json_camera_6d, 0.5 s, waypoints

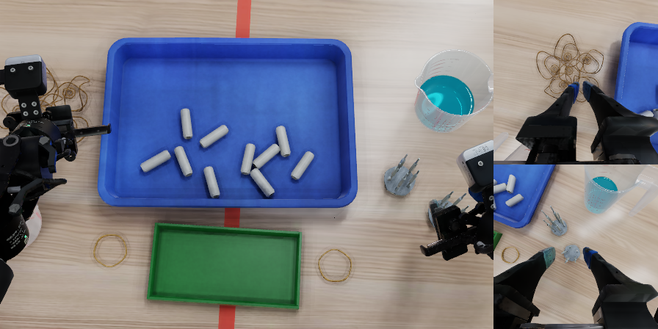R 253 42 864, -23 -28 93, 92 -36 12, 46. L -254 -58 924, -9 -30 95, 99 -12 5, 7. Camera 900, 0 -32 -95
{"right": {"position": [0.253, 0.042, 0.864], "rotation": [-0.305, -0.888, -0.344, 0.924, -0.364, 0.119], "gripper": 0.046}, "left": {"position": [-0.254, -0.058, 0.924], "rotation": [-0.098, -0.947, -0.307, 0.991, -0.120, 0.054], "gripper": 0.007}}

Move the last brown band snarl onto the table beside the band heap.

{"right": {"position": [0.253, 0.042, 0.864], "rotation": [-0.305, -0.888, -0.344, 0.924, -0.364, 0.119], "gripper": 0.022}, "left": {"position": [-0.253, -0.058, 0.925], "rotation": [-0.098, -0.947, -0.306, 0.991, -0.120, 0.052], "gripper": 0.042}}
